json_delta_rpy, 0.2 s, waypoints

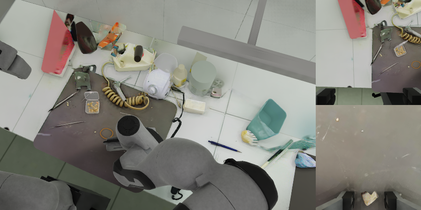R 299 148 14, -1 1 -100, 48 -88 -2, 36. L 308 553 337, 4 0 -100, 3 -100 0, 78. Camera 112 -33 1105, 33 14 -93, 39 -92 0

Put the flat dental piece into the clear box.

{"right": {"position": {"x": 0.9, "y": 2.0, "z": -1.1}, "rotation": {"roll": -0.5, "pitch": -0.5, "yaw": 0.1}, "grip": 0.41}, "left": {"position": {"x": -0.1, "y": -0.1, "z": 0.0}}}
